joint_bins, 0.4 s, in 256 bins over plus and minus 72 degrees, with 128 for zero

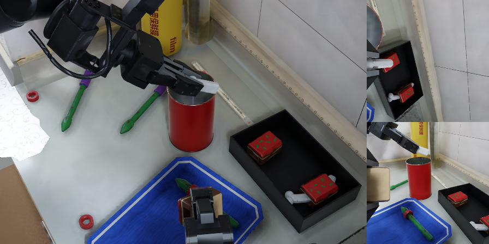R joints 22 -66 3 -141 -142 17 -26, 313 -98 201, 41 78 -46, -19 -42 -89, 42. L joints -12 45 -14 -134 85 56 39, 436 120 191, 70 -42 -57, -41 -90 16, 16. Camera 90 -409 829, 35 55 -76, 85 -53 0

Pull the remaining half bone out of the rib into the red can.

131 127 126 129 127 131 131 0 126 136 129 132 121 133 116 0
